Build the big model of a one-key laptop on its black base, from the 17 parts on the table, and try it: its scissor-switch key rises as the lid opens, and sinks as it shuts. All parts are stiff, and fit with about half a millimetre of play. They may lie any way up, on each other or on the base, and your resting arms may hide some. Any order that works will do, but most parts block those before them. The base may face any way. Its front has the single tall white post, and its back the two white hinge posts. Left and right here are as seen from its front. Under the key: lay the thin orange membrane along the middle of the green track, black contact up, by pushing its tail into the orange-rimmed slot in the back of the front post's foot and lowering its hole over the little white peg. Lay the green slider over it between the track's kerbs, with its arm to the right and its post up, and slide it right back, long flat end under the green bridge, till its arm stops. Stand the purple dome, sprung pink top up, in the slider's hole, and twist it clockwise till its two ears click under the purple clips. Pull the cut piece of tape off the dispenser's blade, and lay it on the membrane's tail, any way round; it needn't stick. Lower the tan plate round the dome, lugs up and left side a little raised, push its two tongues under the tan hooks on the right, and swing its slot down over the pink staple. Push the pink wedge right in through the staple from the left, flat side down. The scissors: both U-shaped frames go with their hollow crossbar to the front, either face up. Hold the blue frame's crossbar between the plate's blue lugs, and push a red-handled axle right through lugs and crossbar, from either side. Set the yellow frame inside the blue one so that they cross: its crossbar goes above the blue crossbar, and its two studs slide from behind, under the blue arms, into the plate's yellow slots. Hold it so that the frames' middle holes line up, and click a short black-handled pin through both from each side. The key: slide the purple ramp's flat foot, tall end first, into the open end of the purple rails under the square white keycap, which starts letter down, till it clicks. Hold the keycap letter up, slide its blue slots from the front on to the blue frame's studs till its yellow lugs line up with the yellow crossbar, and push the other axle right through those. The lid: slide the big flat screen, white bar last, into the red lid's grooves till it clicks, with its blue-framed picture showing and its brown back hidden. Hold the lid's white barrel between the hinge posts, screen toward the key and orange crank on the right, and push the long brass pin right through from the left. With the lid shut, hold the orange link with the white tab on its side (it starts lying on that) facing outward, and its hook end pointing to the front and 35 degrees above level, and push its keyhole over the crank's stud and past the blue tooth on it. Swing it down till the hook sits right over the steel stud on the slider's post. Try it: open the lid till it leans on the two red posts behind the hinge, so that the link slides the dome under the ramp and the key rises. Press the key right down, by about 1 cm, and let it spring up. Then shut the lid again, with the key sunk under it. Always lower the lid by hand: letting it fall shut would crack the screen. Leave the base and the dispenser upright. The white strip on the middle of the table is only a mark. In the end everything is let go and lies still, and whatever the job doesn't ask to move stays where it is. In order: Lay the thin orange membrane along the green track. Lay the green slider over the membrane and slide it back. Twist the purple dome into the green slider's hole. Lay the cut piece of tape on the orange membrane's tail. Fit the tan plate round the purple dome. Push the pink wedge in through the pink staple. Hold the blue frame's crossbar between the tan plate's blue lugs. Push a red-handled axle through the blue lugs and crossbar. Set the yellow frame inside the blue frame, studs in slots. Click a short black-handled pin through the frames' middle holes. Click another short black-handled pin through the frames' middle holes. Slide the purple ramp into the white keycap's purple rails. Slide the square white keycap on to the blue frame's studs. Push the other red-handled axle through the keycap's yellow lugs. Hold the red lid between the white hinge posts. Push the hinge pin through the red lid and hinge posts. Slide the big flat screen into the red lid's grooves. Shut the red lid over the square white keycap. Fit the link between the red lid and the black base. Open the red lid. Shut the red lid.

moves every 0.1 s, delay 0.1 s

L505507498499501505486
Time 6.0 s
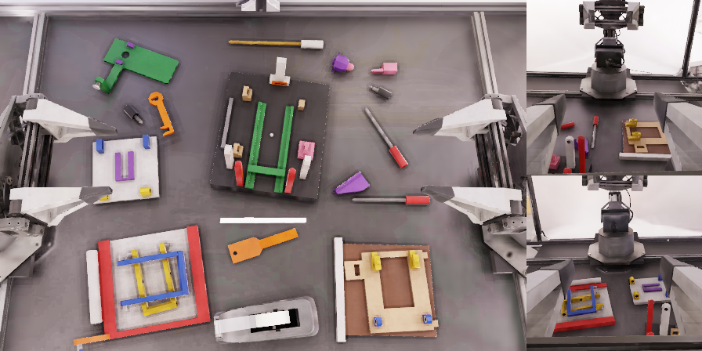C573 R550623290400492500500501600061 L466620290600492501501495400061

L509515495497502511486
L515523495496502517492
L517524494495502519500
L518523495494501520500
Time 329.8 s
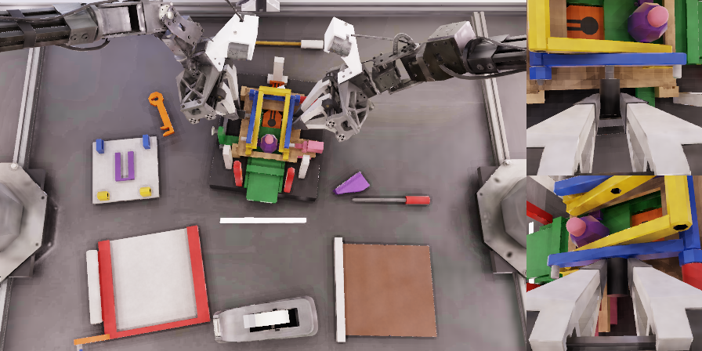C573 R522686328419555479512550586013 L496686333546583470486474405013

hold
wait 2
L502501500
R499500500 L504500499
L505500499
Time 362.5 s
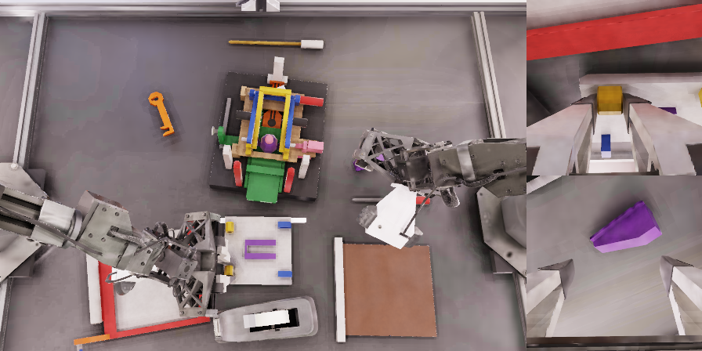C573 R558685312492595531412479542060 L494698268545589499501500600016

R494486503488518512500
R494486504488518512500
R493486503488518512500
R495489503488518511500
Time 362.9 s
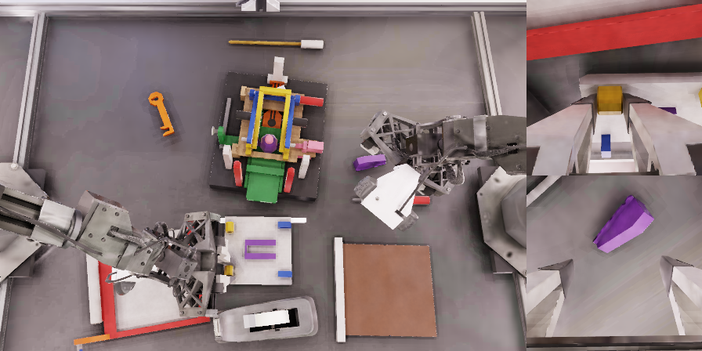C573 R559682313487597520425478562060 L494698268545589499501500600016

R495491503488518511500
R494491503488517511500
R496493503487518510500
R498494504487518510500
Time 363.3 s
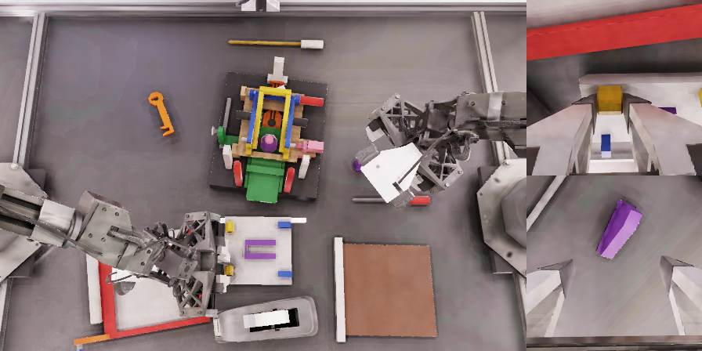C573 R558680313479597509442481579060 L494698268545589499501500600016

R499497505488518510500
R501501506488519510500
R500503507488518510500
R499502506492513507500
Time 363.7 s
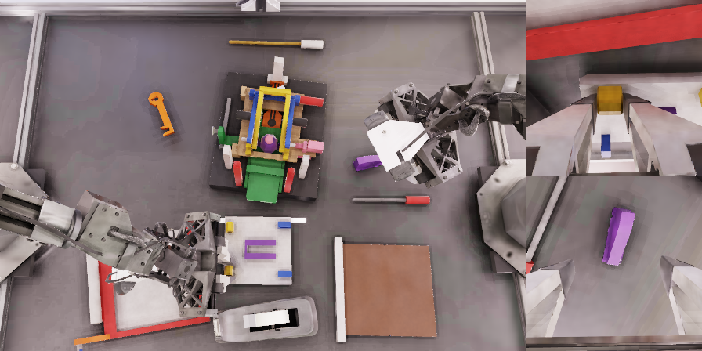C573 R559680314470595500460488591060 L494698268545589499501500600016

R499502505492512507500
R499504504491513507500
R500503505492512506500
R500503506492513506500
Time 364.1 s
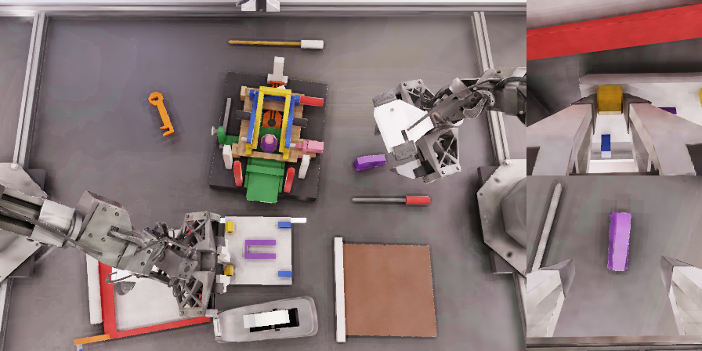C573 R559682315463593495473494596060 L494698268545589499501500600016

R500504505492513507500
R499503504494510505500
R498500504497506503500
R497500502
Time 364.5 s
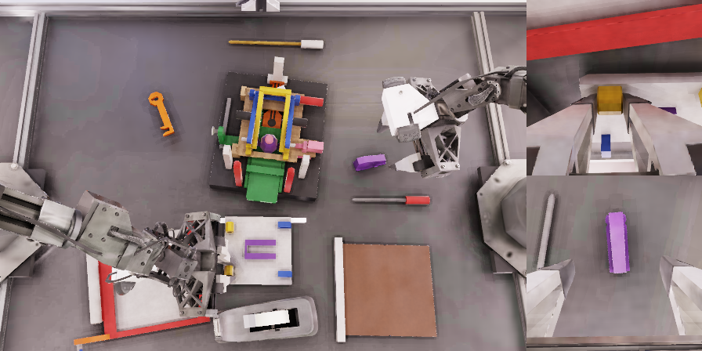C573 R559682316458590493482499598060 L494698268545589499501500600016

R498500502
R498500503
R498500503
R498500503
R498500502
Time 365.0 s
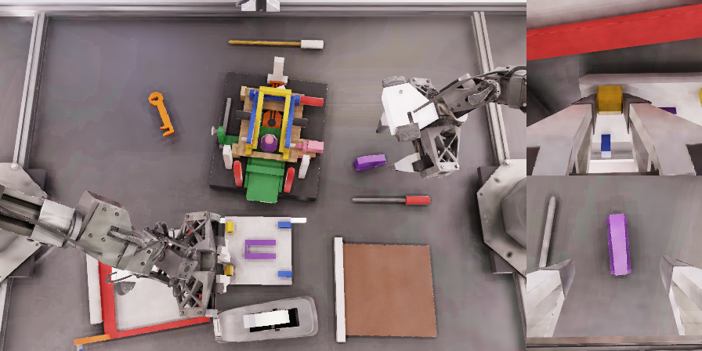C573 R559683316457590493482500598060 L494698268545589499501500600016

R498500502
R499500502
R499500503
R498499503
R498500502
R498500502
R499500502
R495508501500500500467
R492516501499499500467
R490523498499496500479
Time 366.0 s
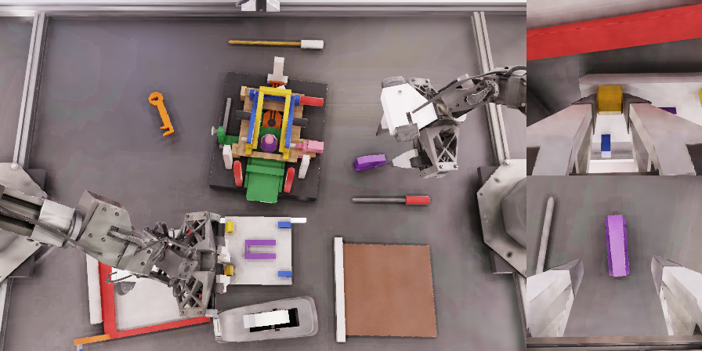C573 R558685316458590492481500598032 L494698268545589499501500600016

R489524497499496500495
R490522498500497500500
R491518499
R491515499
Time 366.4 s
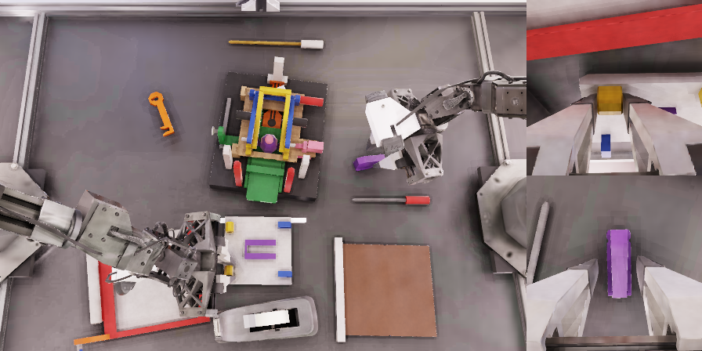C573 R555692315458590490475500597027 L494698268545589499501500600016

R492512499
R494508500
R494506500
R493506501500500501500
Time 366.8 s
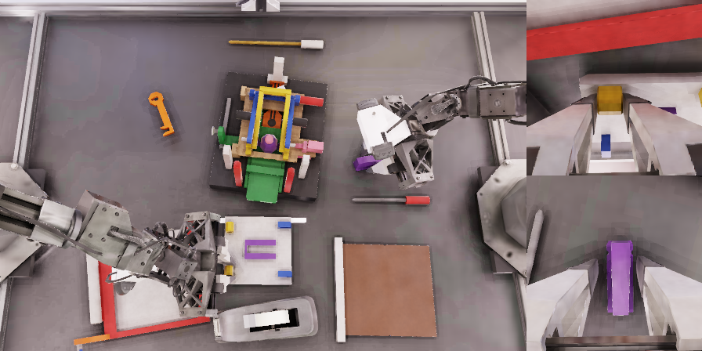C573 R554696315459590490476500597027 L494698268545589499501500600016

R491506501
R491504502
R491501503
R492498504
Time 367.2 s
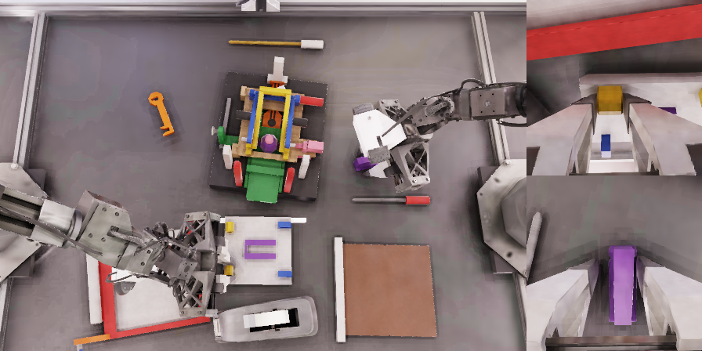C573 R553699314459591489475501597027 L494698268545589499501500600016

R495497503
R497497503
R497497503
R497497503
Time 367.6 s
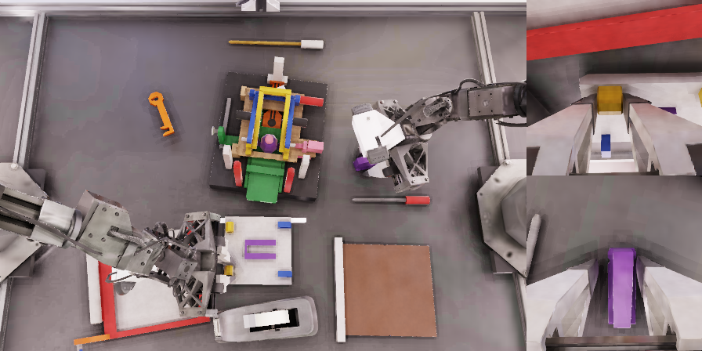C573 R553699314459591489474501597027 L494698268545589499501500600016

R497497503
R497497503
R497497503
R497497503
R498498502
R498498503
R497498502
R497498503
R498498502
R497498503
R497498503
R498498502
R497498503
R498498503
R498498502500501501473
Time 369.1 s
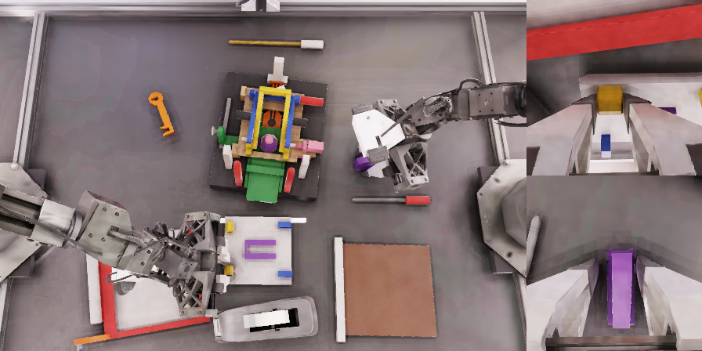C573 R553698314459590489474500597027 L494698268545589499501500600016

R498498503500502501473
R498498502501501501487
R498498503500501501489
R498498503500501501489
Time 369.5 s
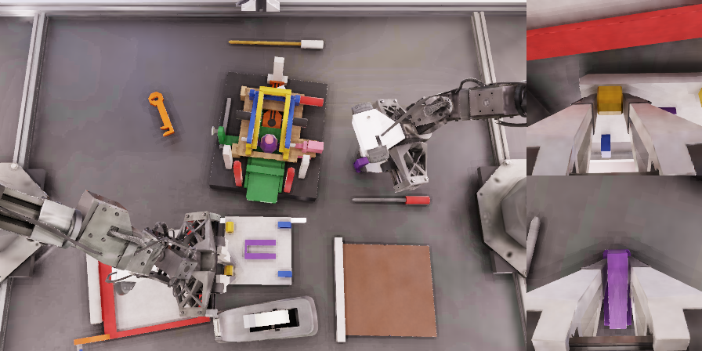C573 R553698315458590489475500597012 L494698268545589499501500600016

R498499502500501501489
R498499502
R499499502
R499499502
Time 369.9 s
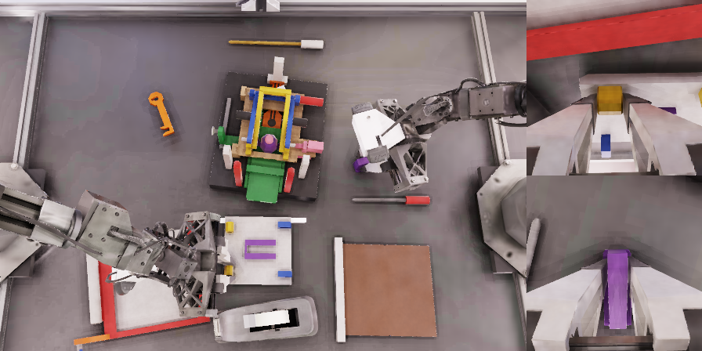C573 R552698314458590489475500597012 L494698268545589499501500600016

R499499502
R499499502
R499499502
R499499502
R499499503
R499499502
R499498503
R499499502
R499499503
R499499503
R498490501
R498480500500500500490
R493471495501501501490
R486465490501502501490
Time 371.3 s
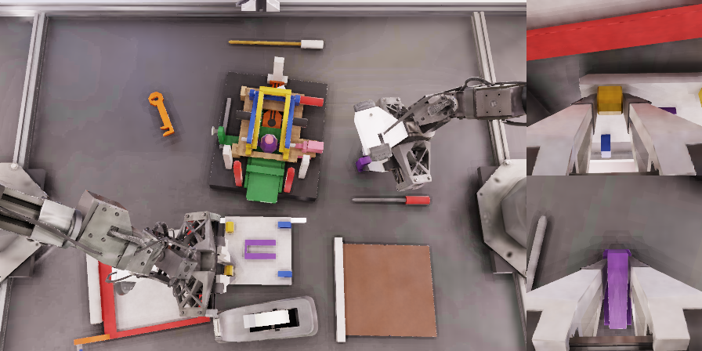C573 R553694314459590489476502597011 L494698268545589499501500600016

R478471482501503502490
R472478477502504502490
R469487473502504502490
R467491471502504502490
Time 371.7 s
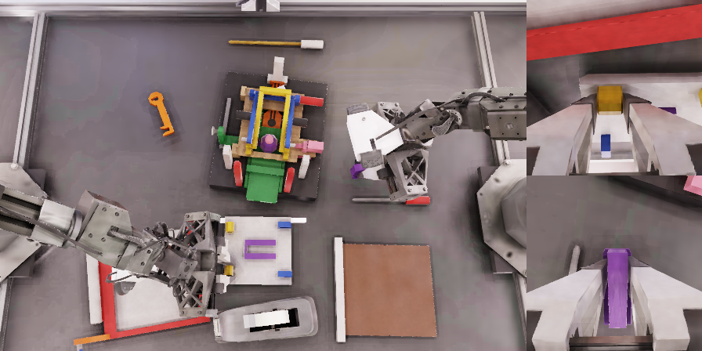C573 R547687305459591491482502598011 L494698268545589499501500600016

R475494481501502502490
R474495481501502503490
R471496479501505503490
R475495482501503503490
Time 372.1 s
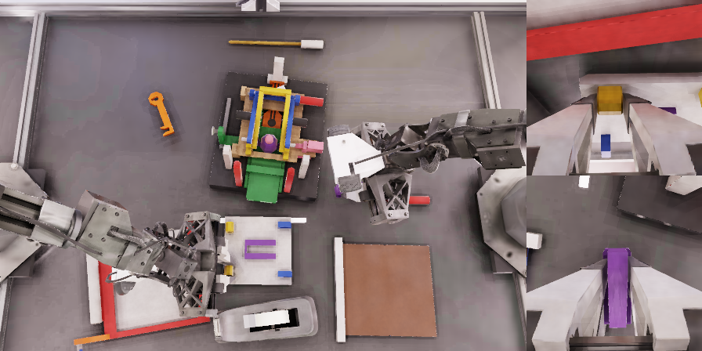C573 R539687298459591494488501599011 L494698268545589499501500600016

R474495478501502502490
R471495477501505502490
R476495481501503503490
R475494477501501503490
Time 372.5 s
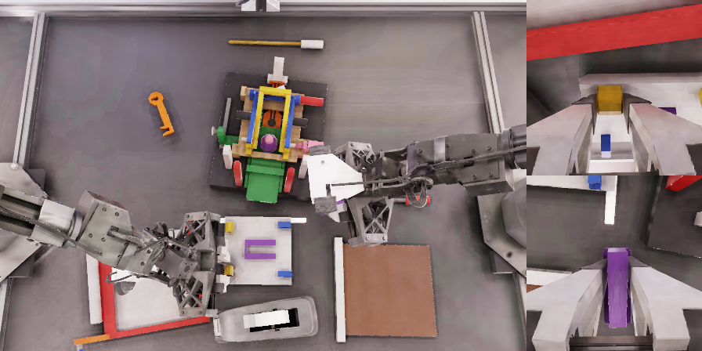C573 R533687290459591496492501600011 L494698268545589499501500600016

R472495477500504502490
R475494481500503503490
R478498482501501503490
R479500485500502503490
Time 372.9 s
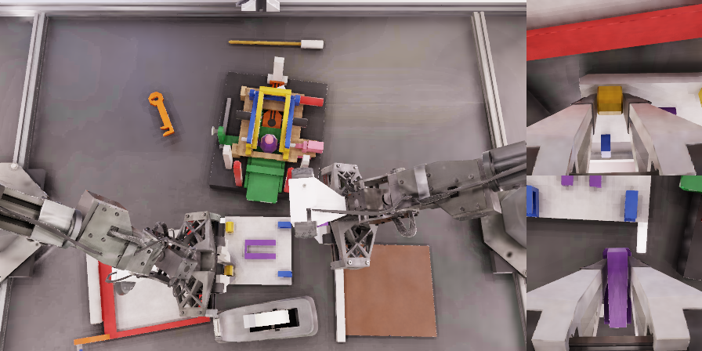C573 R527687284459591498496501600012 L494698268545589499501500600016

R479501485500502503490
R480499486500502504490
R485497490500501503490
R487498492500501503490
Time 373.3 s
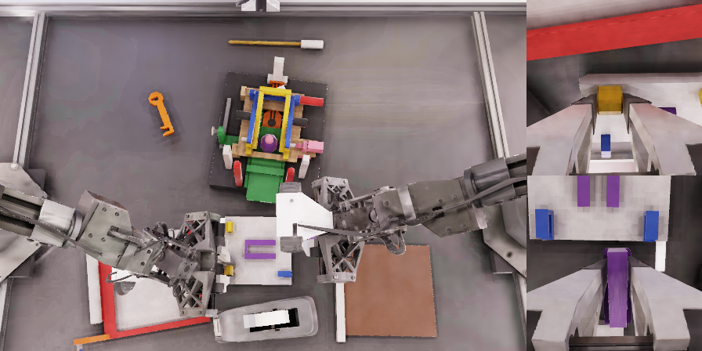C573 R524690280459591499499500600012 L494698268545589499501500600016

R488499494500501503490
R487499493499501503490
R487499492499501503490
R486498492499501504490
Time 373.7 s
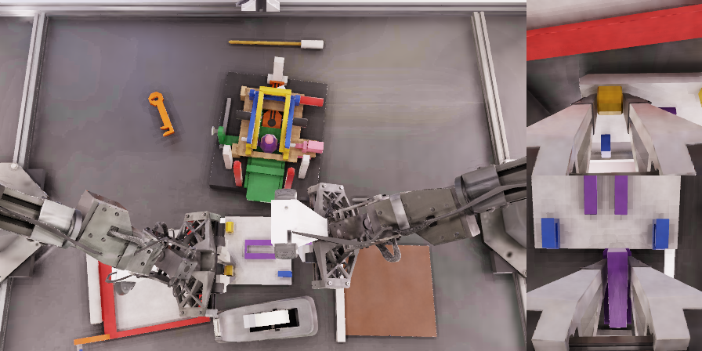C573 R522692278460591500501500600012 L494698268545589499501500600016

R488497493500500503490
R490495496500500503490
R492495499
R493494499499501503490
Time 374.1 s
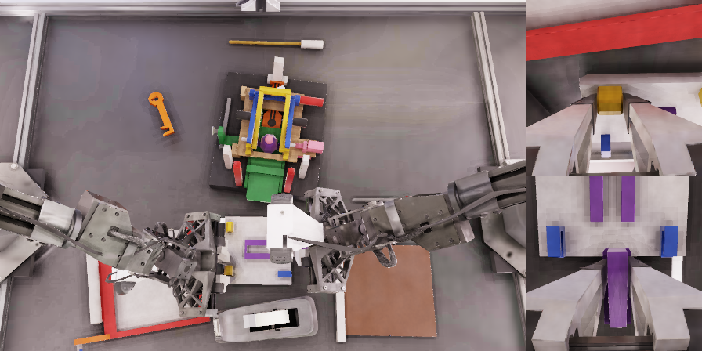C573 R521693277459591501501500600012 L494698268545589499501500600016

R493494499499500503490
R493494499499500503490
R493495500
R493495500
R493495500
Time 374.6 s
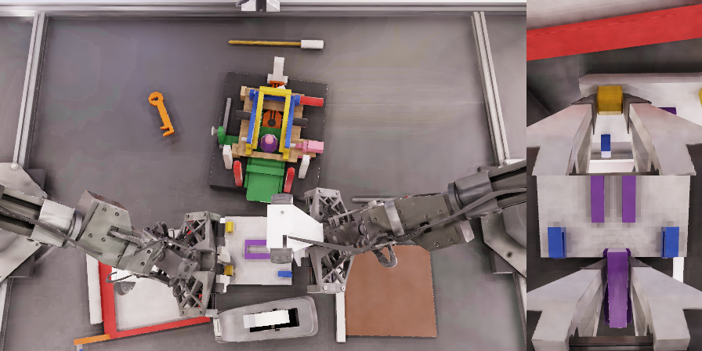C573 R521692277459591500501500600012 L494698268545589499501500600016

R492494500
R493494500
R493494500
R493495500
R494494499
R493494500
R492494500
R493494500
R493494500
R488495498500501503490
R484497496500501504490
R484496496500500504490
R486497495500500503490
R488500495
